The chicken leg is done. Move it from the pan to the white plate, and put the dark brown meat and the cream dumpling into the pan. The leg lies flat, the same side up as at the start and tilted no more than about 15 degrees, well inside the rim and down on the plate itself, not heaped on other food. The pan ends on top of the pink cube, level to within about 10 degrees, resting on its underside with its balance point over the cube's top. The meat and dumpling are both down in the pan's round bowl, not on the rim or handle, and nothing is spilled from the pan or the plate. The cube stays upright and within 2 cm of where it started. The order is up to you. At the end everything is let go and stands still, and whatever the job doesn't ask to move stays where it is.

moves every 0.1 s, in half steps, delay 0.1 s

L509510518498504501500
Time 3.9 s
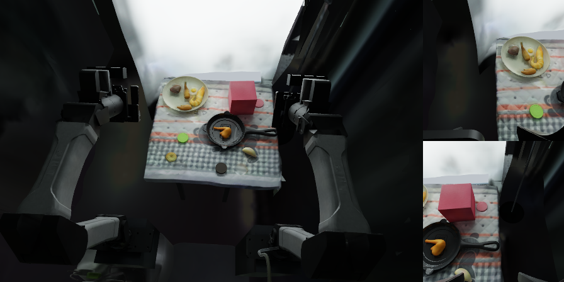C560 R566658365504568574600500495073 L440660371505568573600499494073

L516522537498508501500
L532546576495516504500
L547576600488522507500
L559594615482528509500
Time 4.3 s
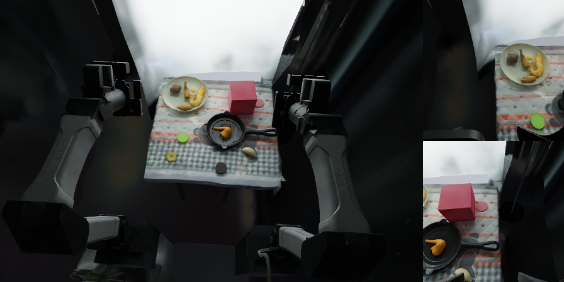C560 R566658365504568574600500495073 L444663382508566575599500490073

L562598618482532509500
L564590622488534509483
L564584623491534510483
L565586621491534510495
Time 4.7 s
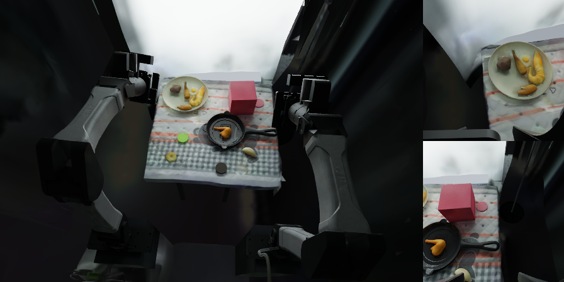C560 R566658365504568574600500495073 L452676403515572568597503476049

L565590621489534510507
L557590603490530508500
L550588584490526508500
L536576553489520506500
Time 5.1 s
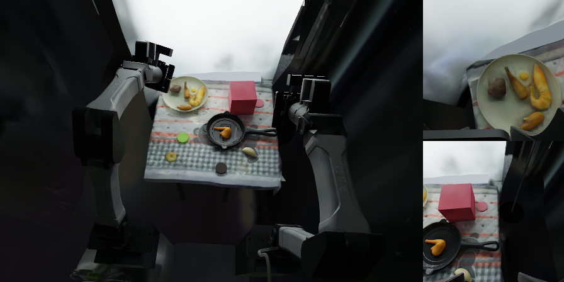C560 R566658365504568574600500495073 L461687425521574565592507462055

L529566534491514505500
L521552511492510503500
L515544499492508501500
L513540495492506501500
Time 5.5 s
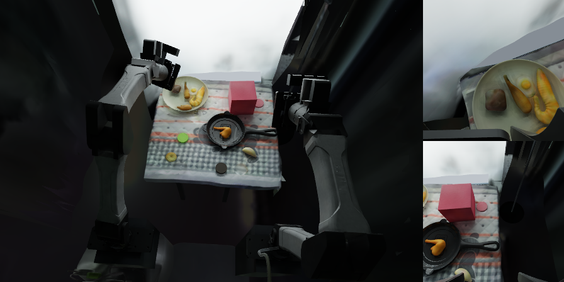C560 R566658365504568574600500495073 L463690428522574564591508460055

L511540496492506501500
L511540496492506501500
L511540496492506501500
L511536494492504501500
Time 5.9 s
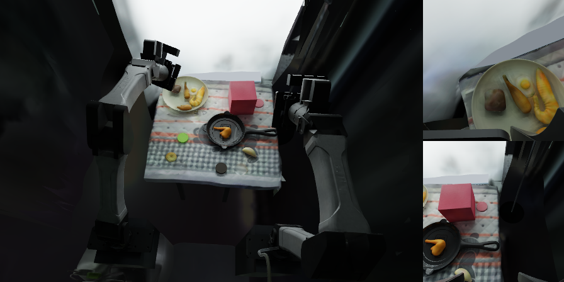C560 R566658365504568574600500495073 L464693428523575562591507458055

L509526495494504500500
L505510496
hold
hold
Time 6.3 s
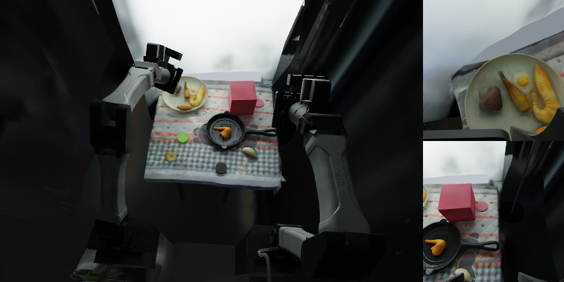C560 R566658365504568574600500495073 L465695428524576561590506457055

hold
hold
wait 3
L504518518
L510538534500502500500
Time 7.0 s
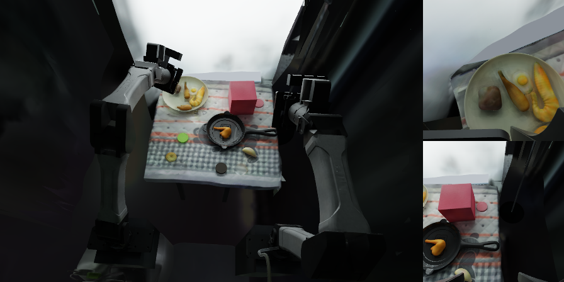C560 R566658365504568574600500495073 L465695428524576561590506457055

L516560543
L520576542
L517566530
L517544524
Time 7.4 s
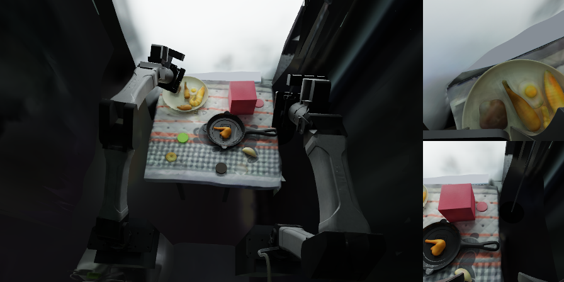C560 R566658365504568574600500495073 L467705435524576560590506456055

L512520515
L508508510
L505506502
L504508501
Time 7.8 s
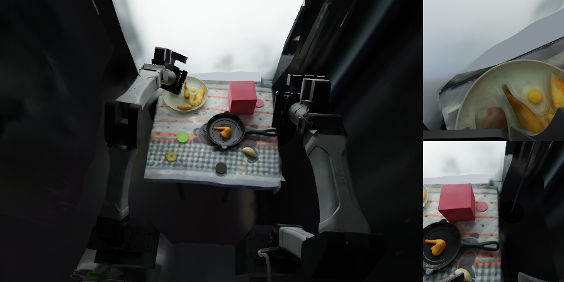C560 R566658365504568574600500495073 L468707437524576560589506456055

L504508501
L504508501
L504508501
L504508501
L504508499
L501510497
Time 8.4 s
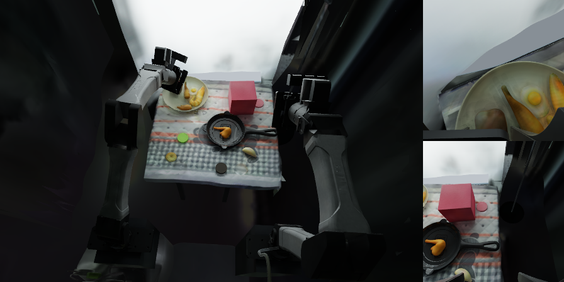C560 R566658365504568574600500495073 L469707437525576560589506455055

L499510496
L497510497
L497510497
L497510497
L497510497
L497506497
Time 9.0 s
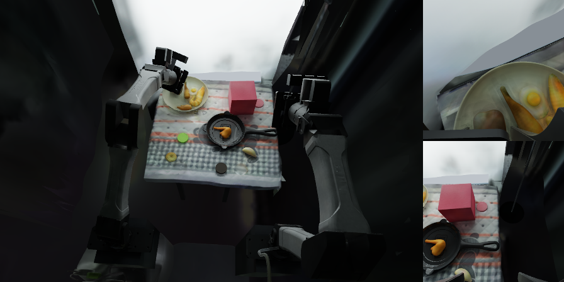C560 R566658365504568574600500495073 L469707437525576560589506455055

L497504497
L497504497
L499504496
hold
hold
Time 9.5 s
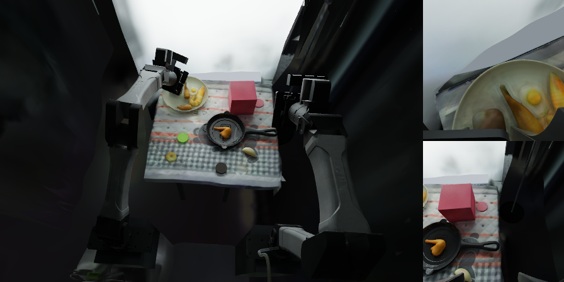C560 R566658365504568574600500495073 L469708437525576560589506455055

hold
L501496502
L501496502
L501496502
L501496502
L501496502500500500460
L501496502500500500460
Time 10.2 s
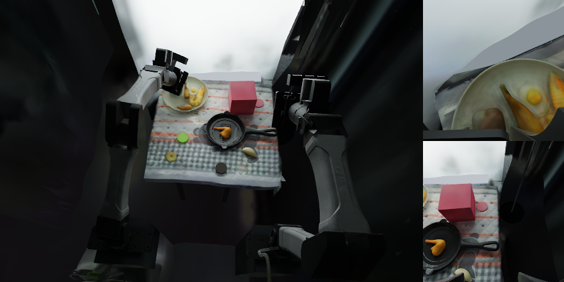C560 R566658365504568574600500495073 L469708437525576560589506455041

L501496502500500500460
L501496502501500502461
L501496502501500502461
L501496502502500499461
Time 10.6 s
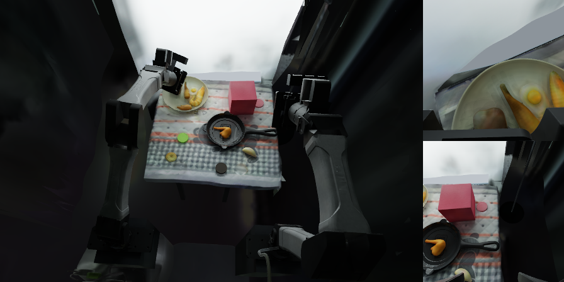C560 R566658365504568574600500495073 L469708436524577559589506455040

L501460504502498499490
L502424506500496500490
L515402477506510500490
L529398451512528498490
L570426411508524499490
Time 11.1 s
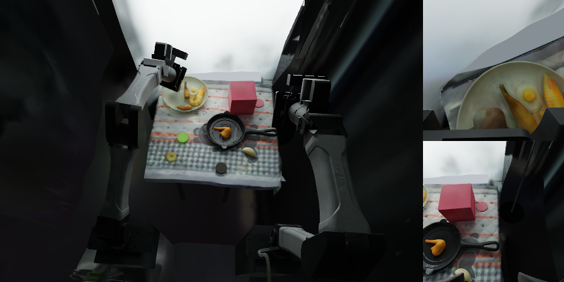C560 R566658365504568574600500495073 L469703433524579556589505454040

L610430400510516498490
L643438403511504496490
L650450403509494495490
L635460410507484495490
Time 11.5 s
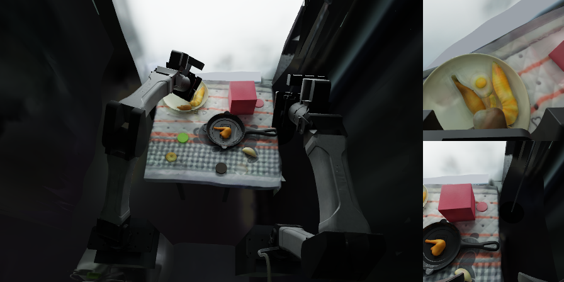C560 R566658365504568574600500495073 L495699414530579554584506445040

L616466415505476496490
L609468426507474495490
L611468430509476495490
L595482446509486495490
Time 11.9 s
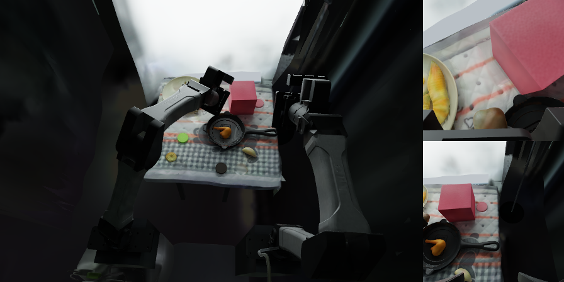C560 R566658365504568574600500495073 L515700402526579555586506450040

L582500462509494495490
L554510485507498495490
L535520498505500496490
L515520505
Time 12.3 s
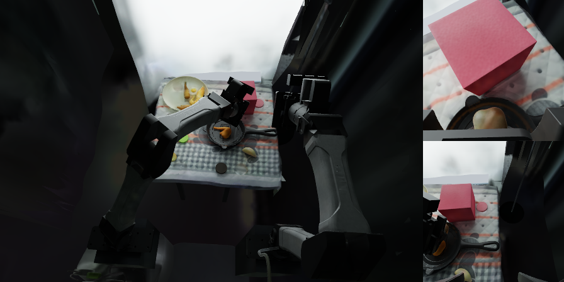C560 R566658365504568574600500495073 L527702394528578556586506449040

L509508507
L505498507
L505496507
L505496507
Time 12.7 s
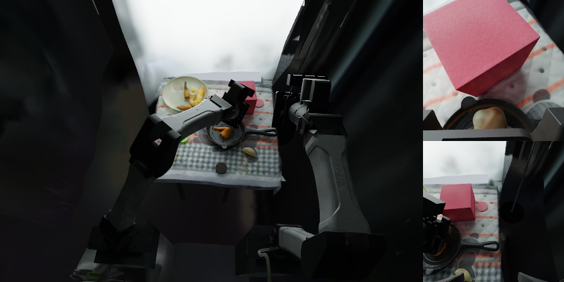C560 R566658365504568574600500495073 L528704395527578557586506450040

L504496505
L504494505
L504494505
L503496503
L501496502
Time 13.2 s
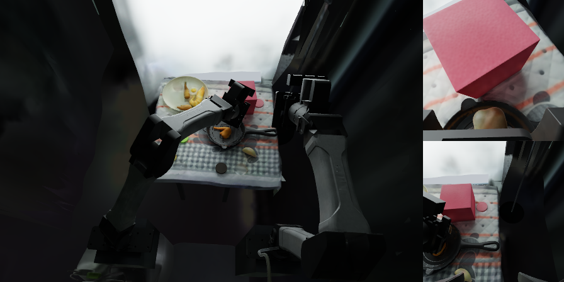C560 R566658365504568574600500495073 L528704396528577558586506450040

hold
hold
R497514497502490499500 L495506498
R496528495502478499500 L492514495
R490562484502456499500 L488522491
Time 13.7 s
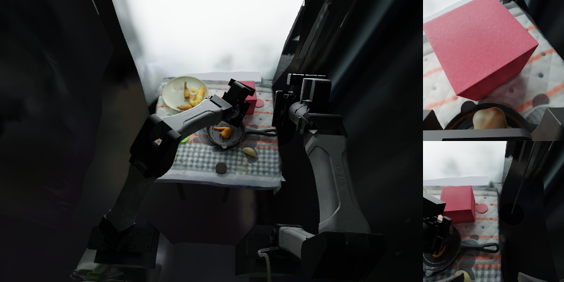C560 R566657366501564577600499500073 L529704396529575559587506450040

R485598471497436499500 L483526489
R474622465496420499500 L486514492
R467624463498408501500 L489508493
R461618463503402503500 L486510492499500503514
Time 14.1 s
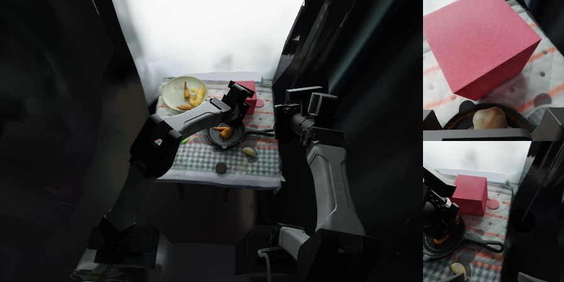C560 R566671363480564574596499527073 L529706396529575559587506450040

R458616466506398504500 L487508494499500503512
R456620467507398506473 L486506492497500503512
R457616465508400510473 L489502493
R457606469510412509486 L489502493
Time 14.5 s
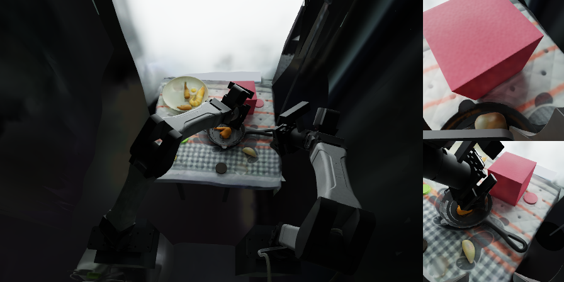C560 R563688359447564556574503567039 L528707396529576559587506450050

R456590480514422510507 L490500495
R457562494517446506500 L493494498
R463540505517466505500 L498488501
R475518507514482503500 L510446505502492499500
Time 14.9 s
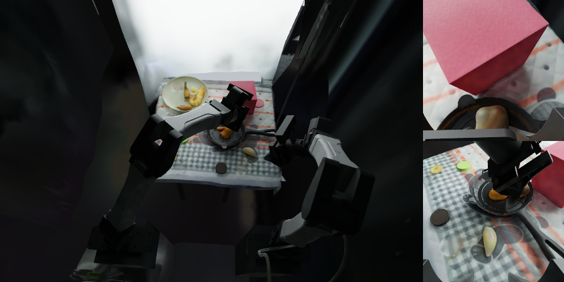C560 R558699358431560541551500586046 L527708395528577558587506450050

R478518491502488506500 L522406509501484497500
R483522483496494506500 L524394491507456489500
R486522484493494505500 L530410466514434480500
R485522482493496505500 L506464417505416485500
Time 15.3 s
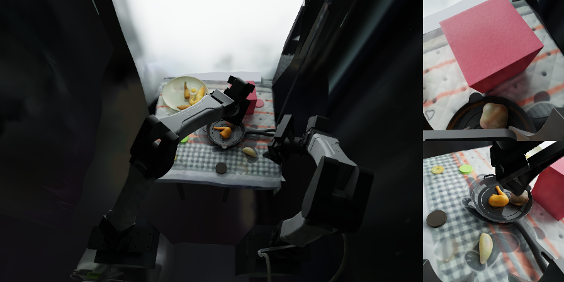C560 R557699359430558541548497587046 L527697389514579559595507468050

R487522481493496505500 L497482405505408485500
R487520483493496505500 L490488425509408484500
R491514488494498502500 L492488450512412481500
R495508493 L495494487517432481524
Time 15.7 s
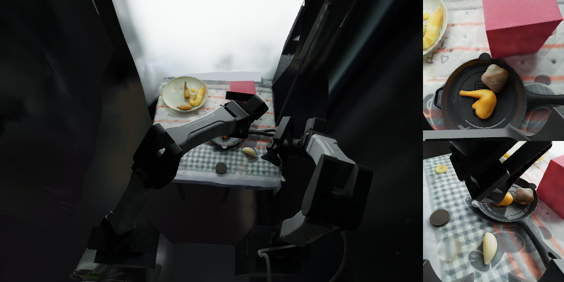C560 R556701358428558538547500588046 L523698373489580559599508507056

R499502496 L504502516517450481524
L510502522513470484512
L511504517509482490500
L509504512504490494500
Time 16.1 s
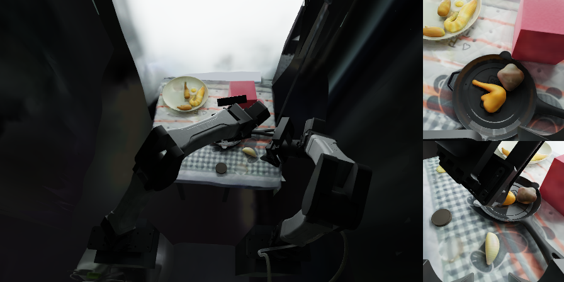C560 R555701358428558538547500588046 L523697374485578561597502522074

L509506512503494497500
L510506509
L510506509
L510506509
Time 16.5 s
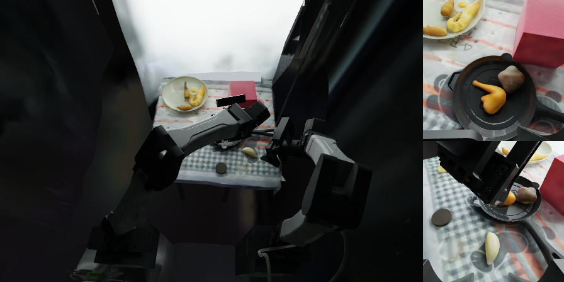C560 R555701357428558538547501588046 L523697374484577562597500524074

L507508506
L503510503
L501506502
hold
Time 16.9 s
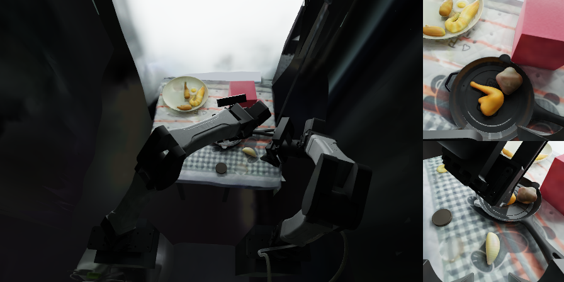C560 R555701357428558538547501588046 L524698375484577562597500525074

hold
hold
hold
hold
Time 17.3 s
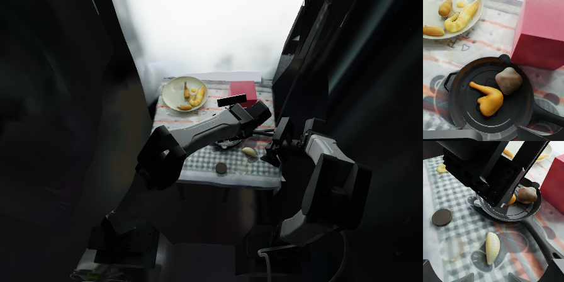C560 R555701357428558538547501588046 L524698375484577562597500525074

L499520515
L499538532
L496558546
L485568552499500503500
L483556540
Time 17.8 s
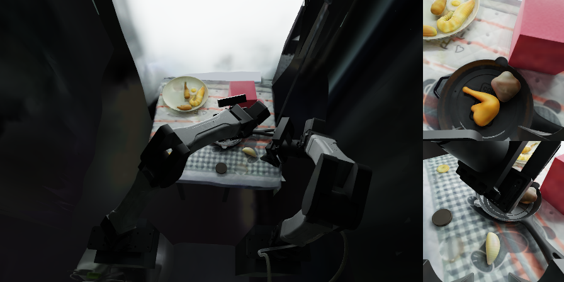C560 R555701357428558538547501588046 L525705382484576563596498526074

L486542524
L491530510495504504500
L492528503494504502500
L494524500494504502500
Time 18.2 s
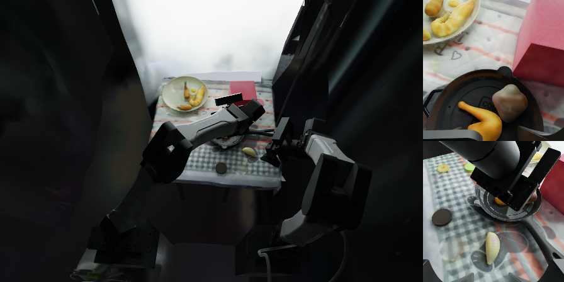C560 R555701357428558538547501588046 L523709386483576563596499527074

L494518500494504502500
L494516496494504502500
L496516495494504502500
L496516495
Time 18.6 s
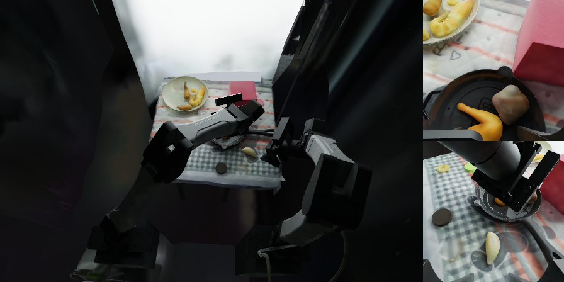C560 R555701357428558538547501588046 L523709386484576563597499526074

L496516495
L495514498
L495512498
L495510498
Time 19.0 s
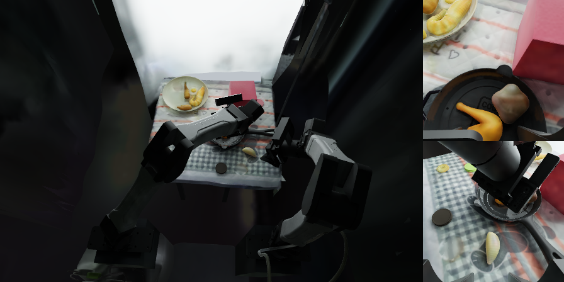C560 R555701357428558538547501588046 L523710386485577562597499525074

L496508495
L496508495
L497506497
L497504497
